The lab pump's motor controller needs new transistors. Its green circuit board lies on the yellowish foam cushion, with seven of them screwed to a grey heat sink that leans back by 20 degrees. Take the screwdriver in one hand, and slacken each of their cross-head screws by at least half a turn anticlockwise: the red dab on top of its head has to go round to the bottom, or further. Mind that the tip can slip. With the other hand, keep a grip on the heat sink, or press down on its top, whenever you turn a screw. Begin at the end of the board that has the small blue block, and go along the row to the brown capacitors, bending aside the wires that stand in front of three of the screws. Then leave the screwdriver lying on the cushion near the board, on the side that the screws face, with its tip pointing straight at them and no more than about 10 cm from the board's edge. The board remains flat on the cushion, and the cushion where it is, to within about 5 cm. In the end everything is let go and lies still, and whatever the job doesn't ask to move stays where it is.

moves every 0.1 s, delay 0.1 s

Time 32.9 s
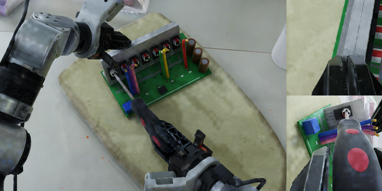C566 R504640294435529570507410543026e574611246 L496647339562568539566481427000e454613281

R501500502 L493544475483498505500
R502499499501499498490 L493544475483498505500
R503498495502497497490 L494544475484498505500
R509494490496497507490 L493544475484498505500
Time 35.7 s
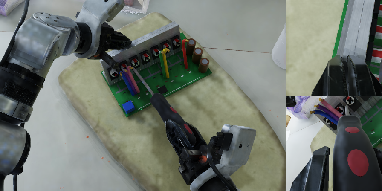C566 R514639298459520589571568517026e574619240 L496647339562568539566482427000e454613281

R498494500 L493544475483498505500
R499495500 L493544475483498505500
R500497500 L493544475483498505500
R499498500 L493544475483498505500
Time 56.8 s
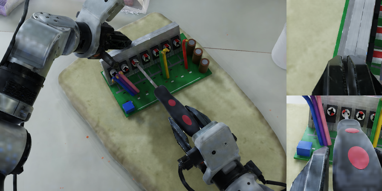C566 R514638301444515581579482558026e575609241 L497648339563568539565481427000e454613281

R499501500524486464490 L499549467480500504500
R499502499524486464490 L499550467480500504500
R499502500524486464490 L499549467480500504500
R499502500524486464490 L499549467480500504500
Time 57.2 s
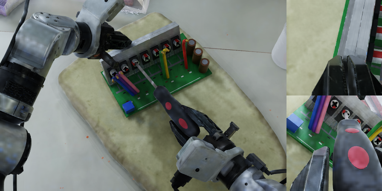C566 R514639300437520575549436559026e575605241 L497648339563568539566481427000e454613281

R500502500520489470490 L499549467480500504500
R500501500516491476490 L499549467480500504500
R501500500506497491490 L499549467480500504500
R502500499498501502490 L499549467480500504500
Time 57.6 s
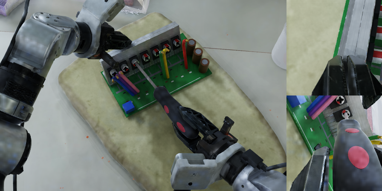C566 R514640300435527571516413547026e575603241 L497648339562568539566481427000e454613281

R503499497497502505490 L499550467480500504500
R504498495498501503490 L499550467480500504500
R503498497494504508490 L499550467480500504500
R502499499489507516490 L498550467480500504500
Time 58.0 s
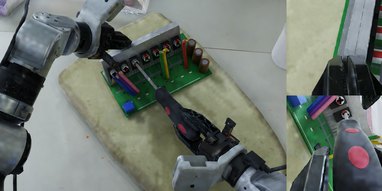C566 R514639299434526571518414548026e575602240 L497648339562568539566482427000e454613281

R503500501482512527490 L499549467480500504500
R503499502478514533490 L499549467480500504500
R503499503476515536490 L499550467480499504500
R503499503476515536490e501515496 L499550467480499504500
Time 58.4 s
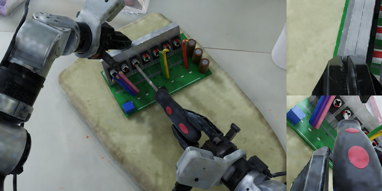C566 R514639298437520575548435558026e575604240 L497648339562568539566482427000e454613281

R503499503476515537490e501516496 L498549467480500504500
R503497503476515536490 L498550467479500504500
R502497504476515536490 L498550467479500504500
R502498502476515537490 L498550467480500504500
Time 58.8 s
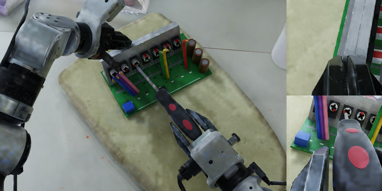C566 R515638299443515581578479559026e576609239 L497648339562568539566481427000e454614281

R502499502476515537490 L499549467480500504500
R503499502476515537490 L498549467480500504500
R502499501476515537490 L498550467480500504500
R502500501476515537490 L498550467480500504500
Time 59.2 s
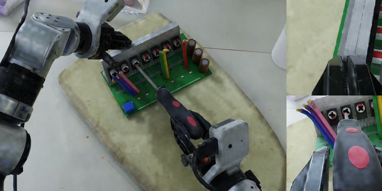C566 R516638300452515587585531542026e575613239 L497648339563568539566481427000e454614281

R502500500480512531490 L498550467479500504500
R502500500484510525490 L498550467479500504500
R501500500490506515490 L498550467479500504500
R500500500495503507490 L499550467480500505500
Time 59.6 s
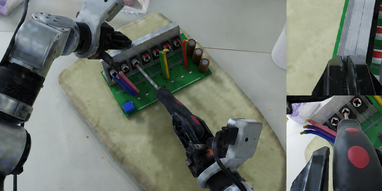C566 R517638301459518590573566520026e574617239 L497648339563567538565481427000e454613281

L499550467480500505500
L499550467480500505500
L499550467480500505500
L499550467480500505500
L498550467480500505500
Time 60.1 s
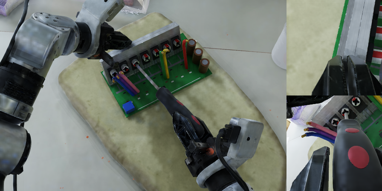C566 R517638301460519590571569517026e574618239 L497648339563567538565481427000e454613281

L498550467480500505500
L499549467480500504500
R500500500501501501490 L499549467480499504500
R499500501 L499549467480500504500
L498550467480500504500
R499501502502499498490 L498550467480500504500
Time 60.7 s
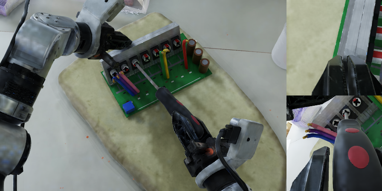C566 R516638301461519590569570516026e574619239 L497648339563568539566481427000e454614281

R499501503503499496490 L498550467480500504500
R498501503509495487490 L498550467480500504500
R498501503514492479490 L498550467479500504500
R497501502520488469490 L499549467479500504500
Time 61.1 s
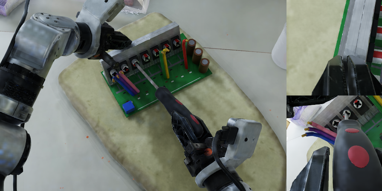C566 R516638301459516590575563522026e574618239 L497648339562568539566482427000e454614281

R497501501523486464490 L498550467479500504500
R497502501524485461490 L498549467480500504500
R497503501524484461490 L499549467480500504500
R498504500524485461490 L499549467480500504500
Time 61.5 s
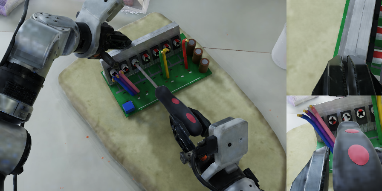C566 R515637301450512586586518547026e575613240 L496648339563567539566481427000e454613281

R498505500525485460490 L498549467480500505500
R499505500525486460490 L499549467480500504500
R500505501525486460490 L499549467480500504500
R500505502525486461490 L499549467480500504500
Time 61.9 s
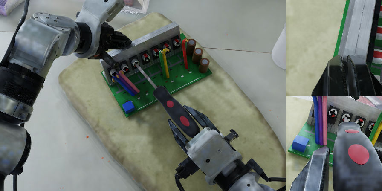C566 R514638300440514579570463561026e575608240 L497648339563568539566481427000e454613281

R500505502525486461490 L498550467479500504500
R501505502525486461490 L498549467479500504500
R502505503525487461490 L498549467479500504500
R503504503521490468490 L499549467480500505500
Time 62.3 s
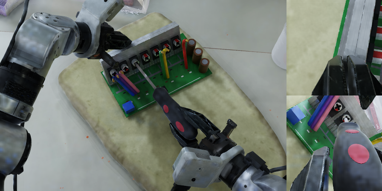C566 R513639299434523571530421553026e575604240 L497648339563567539566481427000e454613281

R503503504516493475490 L499549467480500504500
R503502505506499490490 L499549467480500504500
R504501505499503502490 L499549467480500504500
R504501504497504505490 L499549467480500504500
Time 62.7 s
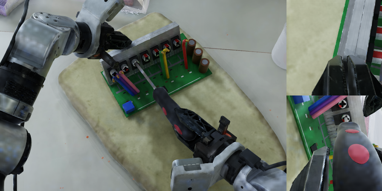C566 R513640299433529569504409542026e575603241 L497648339563568539565481427000e454613281

R504501504498504504490 L498549467480500504500
R504501504499503502490 L498550467480500504500
R504501504499503501490 L498550467480500505500
R504501504 L498550467480500505500
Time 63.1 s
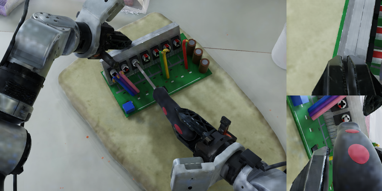C566 R513640299433528569507410544026e575603241 L497648339563568539565481427000e454613281

R504501504 L498550467480500504500
R503501503 L499549467480500504500
R503501503 L499549467480500504500
R503501503 L498550467480499504500
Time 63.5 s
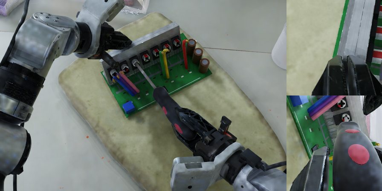C566 R513640299434528569509411544026e575603241 L497648339563568539565481427000e454613281

R502500502 L498550467480500504500
L498550467480500504500
L498550467479500504500
L498550467479500504500
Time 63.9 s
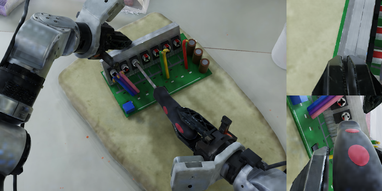C566 R513640299434528570509411544026e575603241 L497648339563567539565481427000e454614281

R502499498502498499490 L498550467479499505500
R503499496502497497490 L498549467480500505500
R504497494492504513490 L498549467480500505500
R503496493481511531490 L498549467480500505500
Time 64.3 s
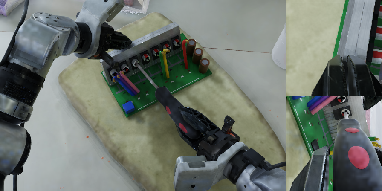C566 R515640299434528570509411544026e575603240 L497648339563567539565481427000e454613281

R503495494472516546490 L497549467480499504500
R503493497469517551490 L497549467479499504500
R504492501468519554490 L497549467479499504500
R504493503468520555490 L497550467479499504500
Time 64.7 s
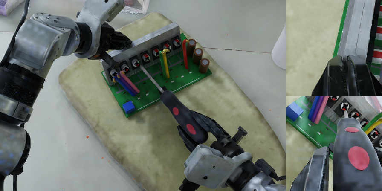C566 R517639298438519577557444560026e576604238 L497647339563568539565481427000e454614281

R506494505469520555490 L497549468479500504500
R507494505469520555490 L497549468480500504500
R507494505471519551490 L497550467480500505500
R505494505472518549490 L497549467480500505500
